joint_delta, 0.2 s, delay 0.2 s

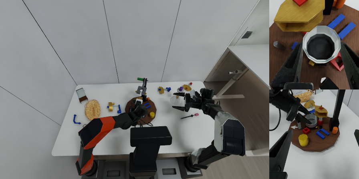R joints -12 92 -56 4 82 -43, 311 -228 213, 31 95 -11, 95 -31 2, 91. L joints -57 115 -74 2 32 -24, 337 -11 84, 76 -24 -60, -30 -95 0, 50. Camera -75 21 831, 62 0 -79, -3 -100 -2

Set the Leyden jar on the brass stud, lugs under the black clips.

R500500500500500500501 L506522459520496503458
